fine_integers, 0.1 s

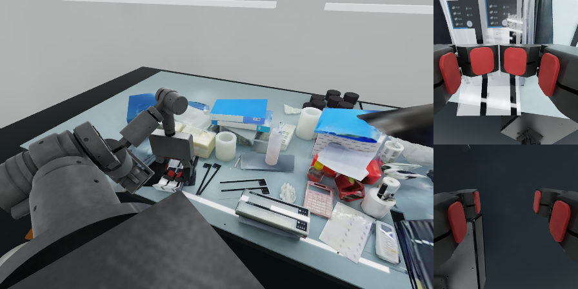R 368 -414 -127, 17 0 -99, 1 -100 0, 106. L 400 699 4, 0 1 -100, 57 -82 0, 0. Base. Head 50 39. Camera 116 47 768, 50 61 -61, 78 -63 0
36772,-41367,-12737,-31278,-103,-2711,10600,40000,69928,377,-29914,-9418,-24,0,0,0,0,8809,6740

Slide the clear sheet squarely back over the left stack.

36777,-41369,-12743,-31275,-123,-2717,10600,40213,70056,361,-29927,-9399,-13,0,-1,-3,-4,8796,6740
